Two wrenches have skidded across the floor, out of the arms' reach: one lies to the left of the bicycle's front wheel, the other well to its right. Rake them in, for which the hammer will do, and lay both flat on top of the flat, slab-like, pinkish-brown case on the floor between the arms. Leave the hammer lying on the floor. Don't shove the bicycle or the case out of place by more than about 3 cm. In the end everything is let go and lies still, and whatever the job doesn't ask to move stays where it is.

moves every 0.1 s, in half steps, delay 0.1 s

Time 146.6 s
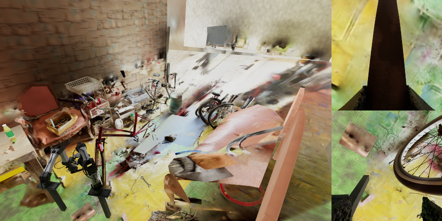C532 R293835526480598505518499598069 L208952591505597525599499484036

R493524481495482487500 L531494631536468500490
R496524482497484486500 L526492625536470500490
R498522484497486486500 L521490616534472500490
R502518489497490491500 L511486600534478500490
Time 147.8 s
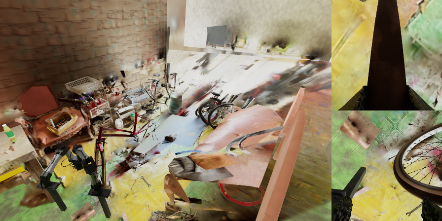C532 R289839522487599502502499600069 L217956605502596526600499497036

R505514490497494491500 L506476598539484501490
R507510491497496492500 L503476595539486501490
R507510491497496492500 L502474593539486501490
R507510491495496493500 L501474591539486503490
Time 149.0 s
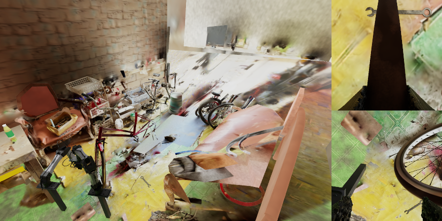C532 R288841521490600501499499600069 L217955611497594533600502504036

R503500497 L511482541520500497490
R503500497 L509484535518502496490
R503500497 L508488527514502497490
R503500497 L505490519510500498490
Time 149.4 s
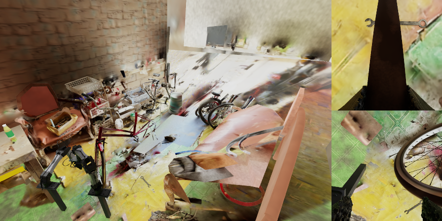C532 R288841521490600500499499600069 L218954615498592539600501504036

L503494514506500498490
L502496506
hold
hold
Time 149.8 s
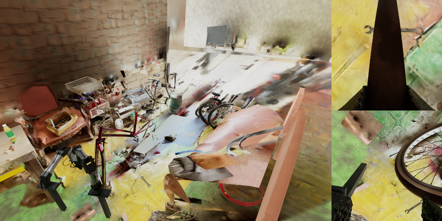C532 R289841521491600500499500600069 L218953617498591542600500504036

hold
R496504495501494497500 L503504501491502499490
R493510492502490493500 L505508502485502499490
R490514489501486491500 L507514502471502498490
R488518490500484489500 L509520490459502498490
R488522490502482487500 L509530471448502498490
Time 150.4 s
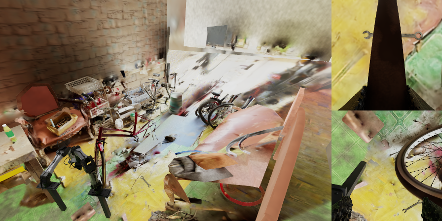C532 R287842519493600500494500600069 L219953623498591541600500504036

R487524488503478486500 L506538451437502497490
R484524487503478486500 L500544430434500499490
R485524488505478485500 L496544414429500498490
R483524489505478485500 L490540397432500499490
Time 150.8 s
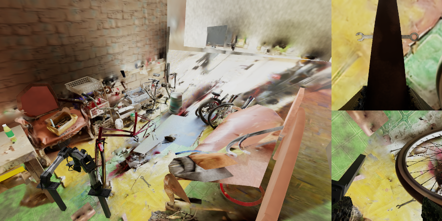C532 R285846516501600500482501598069 L222955629500596529600499503036

R483524489505476485500 L489532387435500498490
R484524491506476487500 L484524369442500500490
R484524491508476486500 L481516360449500500490
R485524493509478488500 L478514340452500498490
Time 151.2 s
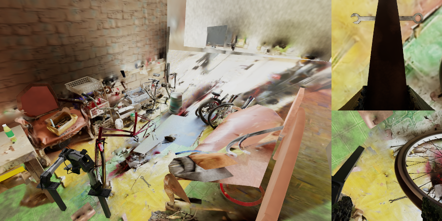C532 R283850512509600502468502595069 L222959624500599517600499502036

R487518498508486493500 L478512346452500498490
R485518501506486494500 L475508332449502500490
R488512507506492498500 L479508354451502501490
R485512505506492498500 L478506353449502501490
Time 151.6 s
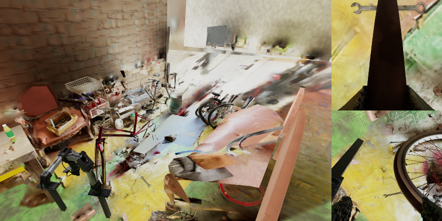C532 R282852510514599504462502592069 L221960617501599516600499502036

R484512502508490497500 L475504339449502501490
R484512504506490498500 L477504344449502501490
R487510505506494500500 L480502356449502501490
R487512505506492498500 L479502350451502501490
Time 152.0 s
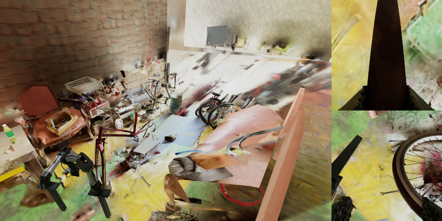C532 R281853509516599506457502590069 L220960611500599515600499502036

R487510505506494500500 L478504353451502501490
R485512501506490498500 L475502339451502501490
R483516500508488497500 L474500329451502501490
R485514501506490498500 L477500338451502501490
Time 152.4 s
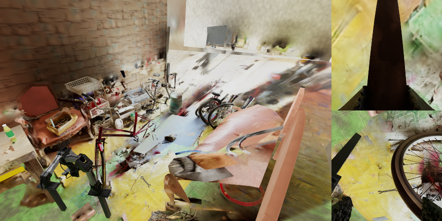C532 R281854508518598508454501589069 L219960605500599515600499502036

R483518500507488495500 L475498332451504501490
R487512505506492498500 L479500354453504500490
R486514503506490498500 L477500342451504501490
R485516499508488497500 L477498332451504501490
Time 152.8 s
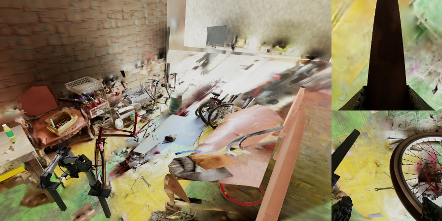C532 R280855506520598510450502586069 L218960597500599513600499501036

R485514501508490497500 L477496338451504501490
R486512503506494498500 L480496356451504501490
R486514503506492498500 L479496350453504500490
R487510505506494500500 L481496354453504500490
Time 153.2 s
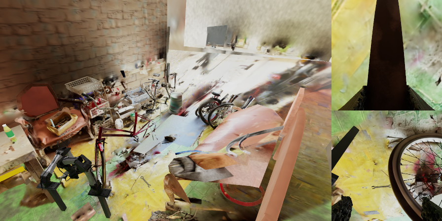C532 R279857505522597512446502584069 L217960590500599512600500501036

R485514501506490498500 L478496340451504501490
R485516499507488495500 L477496332453506500490
R487516500508490497500 L477496338451504501490
R487518498507488495500 L476494328453506500490
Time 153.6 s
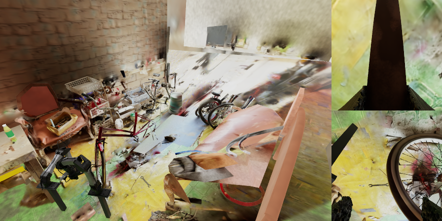C532 R278858504523596515442501581069 L215960583500599511600500501036

R488512502506492498500 L480494352453504500490
R485512501508490497500 L479494342453504500490
R489510504506494500500 L480492358453504500490
R487512500508490497500 L477494338453506500490
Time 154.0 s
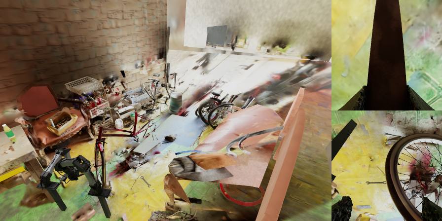C532 R278859502524595517438502579069 L214961576500599510600500500036

R488512502506492498500 L479492350453504500490
R487516498508488497500 L477492332453506500490
R487514500506492498500 L479490350453504500490
R487514500508490497500 L478492340453504500490
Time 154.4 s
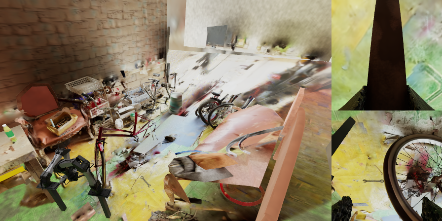C532 R277860501525595520435501576069 L213961570500600510600500499036

R489512504506494498500 L481492356453504500490
R487514498508488497500 L478492335453504500490
R489512500508490497500 L481492347453504500490
R490512502506492498500 L482492358453504500490
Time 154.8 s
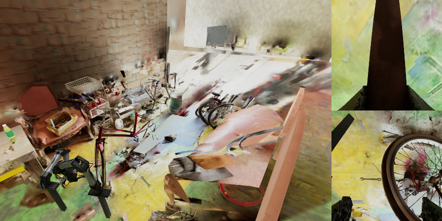C532 R276862500526594522432501573069 L212960564500600509600500499036

R487514500508490497500 L480494346455504499490
R490514502508492497500 L480494352455504499490
R491512503506494498500 L482494358455504499490
R491510505506496498500 L484496368456504501490
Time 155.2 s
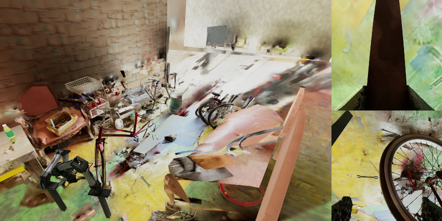C532 R276863499526593525429501570069 L211960558500600507600500498036

R489514500509490497500 L483496353458504501490
R489514500508490497500 L481496354458504501490
R486520492509484497500 L479498337457504499490
R489514498508490497500 L483500353457504499490
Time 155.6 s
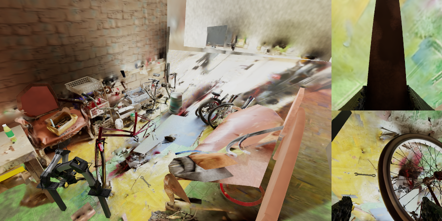C532 R275864497527592528426501567069 L210959555500600507600500498036

R485520495511486496500 L485496354457504499490
R484522491512484493500 L484492350457504499490
R485520495511486496500 L483492355457504499490
R487522494513486495500 L485472359458504501490
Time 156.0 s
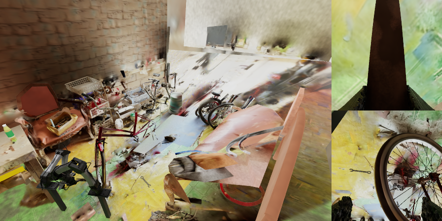C532 R274866495527590533421502561069 L210959550500600507600500498036

R485522495515484495500 L486454367458504501490
R484524491517482494500 L489426376458504501490
R485526488519482493500 L493404392460502500490
R487522494517488494500 L498406413463502498490
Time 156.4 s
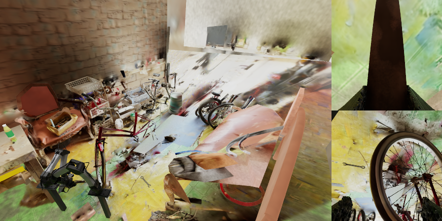C532 R273869492528588540416502554069 L208954544500600503600500498036

R488520496518490496500 L509408418463502498490
R486520497518490496500 L517410413460504500490
R485520495518490498500 L523408404455504499490
R485520493518490498500 L529414392448502502490
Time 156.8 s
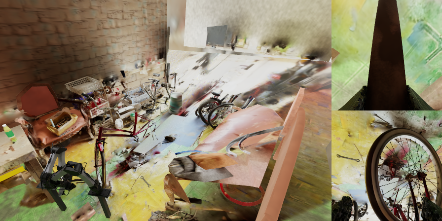C532 R272873489528584547412503547069 L212940548501600506600500495036

R483520494519492499500 L531420380442500504490
R485514499515496501500 L513448366439498507490
R485512499515496501500 L510448369439498507490
R482512498516494503500 L514444376440498509490
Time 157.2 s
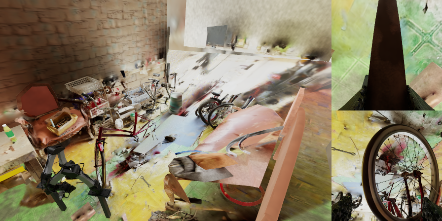C532 R272876487528580553409504542069 L221930548503600501600497491036

R480516492518492502500 L525430382443498512490
R479518490519492499500 L539422390445500512490
R479512495516496503500 L518438398448498510490
R477510496516496503500 L508440388448496515490
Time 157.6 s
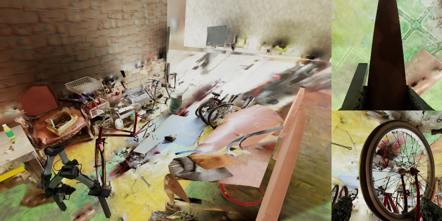C532 R271879485528576559408504538069 L232923545504600494599495487036

R477508496517494505500 L502438378445496518490
R478512491520492501500 L503428367441496524490
R483508494517494500500 L488436374444498522490
R483508494518494502500 L490432378446496522490
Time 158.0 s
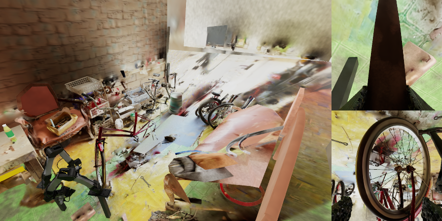C532 R270882483526572564406503534069 L242917541505599487599493486036

R483506495518494502500 L490428378449496523490
R485508493519492499500 L496422372448498525490
R486506497516494498500 L482430381452498526490
R489504498518494498500 L479430378449498525490
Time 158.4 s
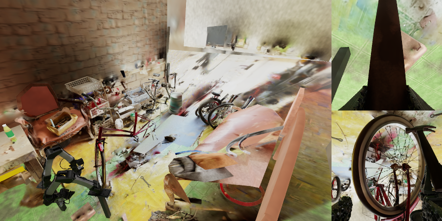C532 R268885481524568569405502531069 L251911536505598481598492484036

R489504498518494498500 L474426375449496529490
R489506493522492496500 L477420368448498532490
R494502496519492495500 L466426376451498530490
R497498499519494495500 L463424375451496530490
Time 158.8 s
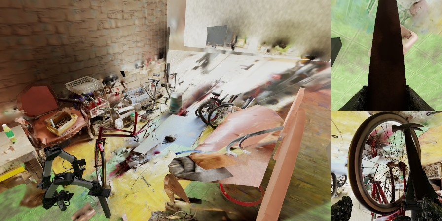C532 R267888479521564573404501527069 L259906528505597476598490482036

R496494501518494496500 L459420375452496532490
R496496499519494495500 L461416369452498537490
R496496501518494496500 L451426384455498535490
R499492504513496495500 L437438404457494535490
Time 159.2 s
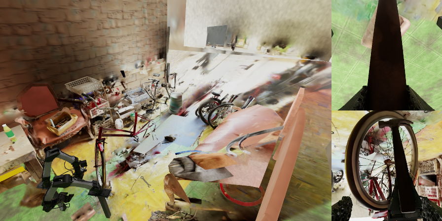C532 R266889477520561577403500525069 L267900519505595470597489480036

R498492505515496495500 L432434401458494537490
R497494503517496494500 L436424389459496538490
R496498499519494493500 L446414375457498539490
R499496503517494494500 L442422387457498535490
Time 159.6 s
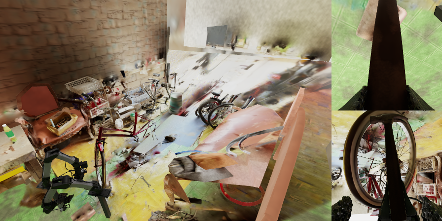C532 R266891476519558579403500523069 L270896513503594466597489480036

R500490506513496495500 L439422390457496535490
R501484508511498496500 L431426398461496538490
R501484508511498496500 L428426401462496542490
R501484508511498496500 L426428403462498542490
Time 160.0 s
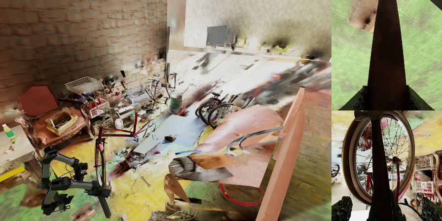C532 R266892476518557581402500522069 L274891504504592461597487478036

R499486509509498497500 L422436420463496539490
R501488508509498495500 L418438428465496538490
R502494506505500496500 L416440433468496539490
R501496504 L418440432468496539490
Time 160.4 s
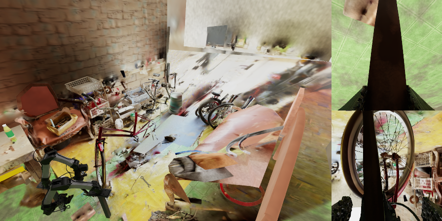C532 R266890476518554583402500521069 L276888498503591458597487478036

L420440431468498539490
L420440433467498538490
L421440435469498537490
L419440436469498537490
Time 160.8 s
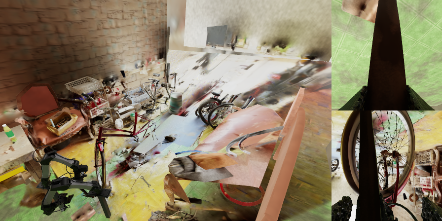C532 R266889477518552583402501521069 L277887495502590457597487477036

L416442439469498539490
L416444445469496539490
L414446450471496538490
L413448453471496538490
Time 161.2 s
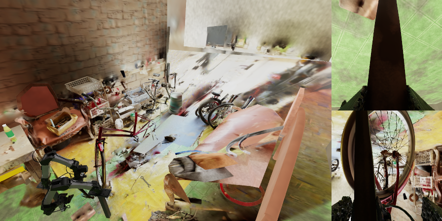C532 R266889477518552583402501521069 L278886493502590456596487477036

L413450455471498538490
L411452456471498538490
L411452456471498538490
L414454457473498537490
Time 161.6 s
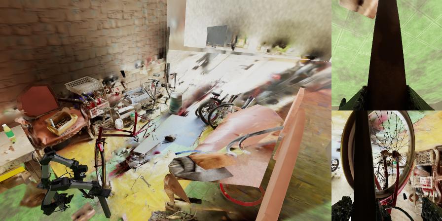C532 R266889477518552583402501521069 L277885492502589455597487478036

L417462460475500537490
L421474465478500538490
L424484472482500538490
L430488478487500535490
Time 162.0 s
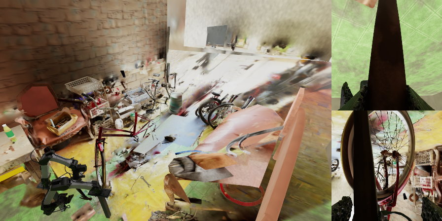C532 R266889477518552583402501521069 L275881489501586449597487480036

L439492484492502531490
L447494489495502527490
L452496492496502523490
L459498494497502520490
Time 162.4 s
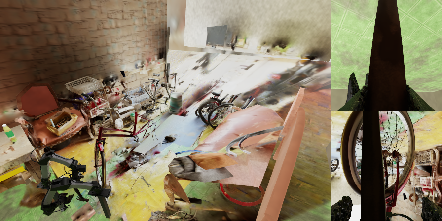C532 R266889477518552583402501521069 L272880488495584446598492480036

L466498495498500518490
L473500495497500514490
L480500497498500511490
L487502498498500507490
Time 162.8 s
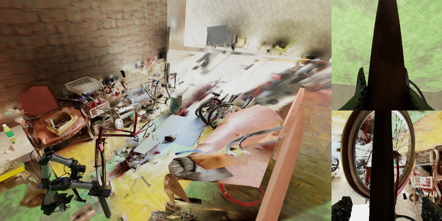C532 R266889477518552583402501521069 L268879487491583445598497479036

L491502499
L496504499
L497504499
L497504499
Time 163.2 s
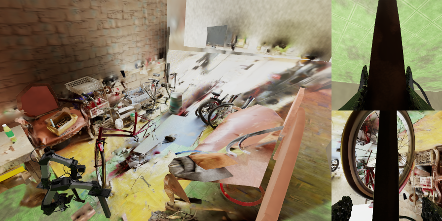C532 R266889477518553583402501521069 L267879487489583445598499479036

R502506512 L497504499
R504508524 L497504499
R507512538 L497504499
R511512549 L497504499
R503504537 L498504501
R495498532500494506500 L498504501
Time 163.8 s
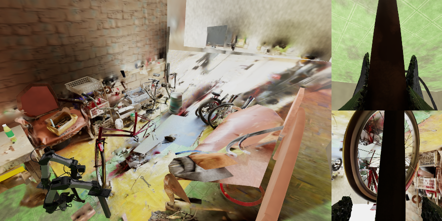C532 R269893482522552582403504524069 L267879487489583445598499479036

R491494527501492508500 L498504501
R493492528501492508500 L498504501
R491488527501494508500
R489486523501494508500
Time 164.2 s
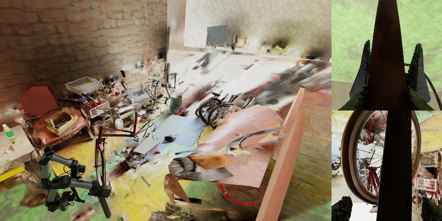C532 R270895486522552583403504523069 L267879487489583445598500479036

R489484521501494508500
R491484522501494508500
R492484524501494508500
R490484521501494508500
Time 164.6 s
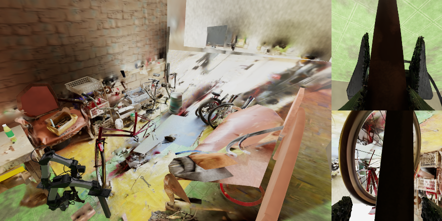C532 R270896488522552583403504523069 L267879487489583445598500479036

R490482512501494508500
R488482507501494508500
R489480506501494508460
R489480506503494508460
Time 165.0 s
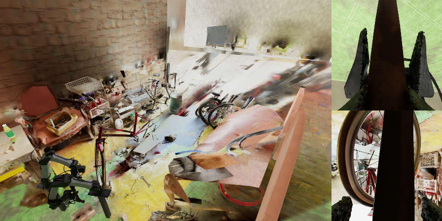C532 R270896490521552583403504522059 L267879487489583445598500479036

R491480505502496506460
R498480505501498504466
R498480505503498503466 L496500501
R498480505503498501466
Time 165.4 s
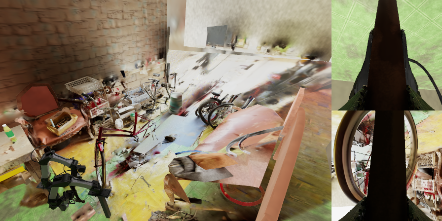C532 R269896490518554582402502521035 L267879487489582444598499480036

R500482506
R502482506
R505484507 L501504502
R505484507506500498490 L501504504
